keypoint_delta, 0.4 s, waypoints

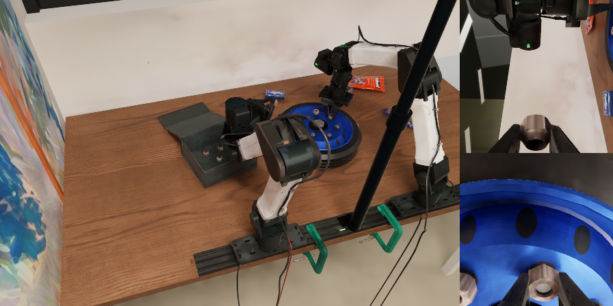R 361 818 1021, 0 100 -1, 83 0 -55, 20. L 125 669 885, 64 0 77, 1 100 -1, 20. Camera 912, 0 70 71, 100 0 0

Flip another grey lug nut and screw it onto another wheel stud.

R499503503510501496496499500 L501509498507497495507509496
